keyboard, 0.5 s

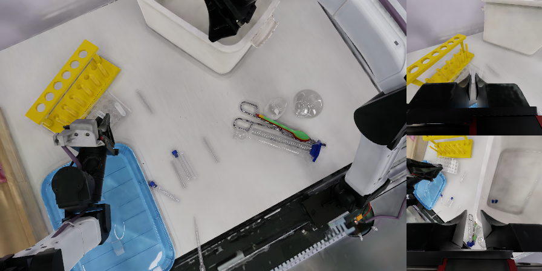R 28 534 335, -66 75 2, 38 31 87, 35. L -229 672 185, 3 9 100, 100 1 -3, 10. Camera 757, 1 98 21, 100 -1 0

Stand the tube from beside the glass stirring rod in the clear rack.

R> a24 f13 s47 k1 e4 l4 L> f4 x10
